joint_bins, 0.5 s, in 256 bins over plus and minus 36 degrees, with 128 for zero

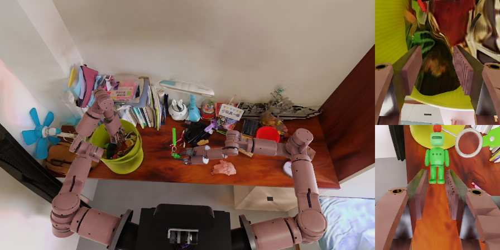R joints -7 71 13 -91 73 45 7, 364 49 232, 20 71 -68, 98 -18 10, 20. L joints -150 -71 111 -82 -62 131 -131, 428 372 251, -20 -6 -98, 96 -20 -18, 35. Camera -101 -16 1301, 53 3 -85, 5 -100 0

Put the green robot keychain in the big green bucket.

128 128 128 128 128 128 128 0 132 143 106 79 97 81 174 112
